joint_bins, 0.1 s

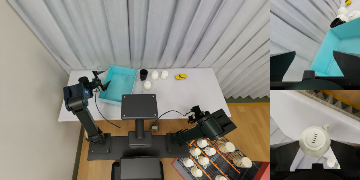R joints -66 95 14 24 -32 -76, 192 -451 88, 69 -24 -69, -16 88 -46, 66. L joints 17 117 48 48 63 -110, 449 231 205, 69 -71 -16, -53 -34 -78, 84. Camera -84 23 993, 47 0 -88, 0 -100 0

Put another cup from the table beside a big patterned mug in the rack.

120 127 131 122 133 116 74 128 128 128 128 128 128 255
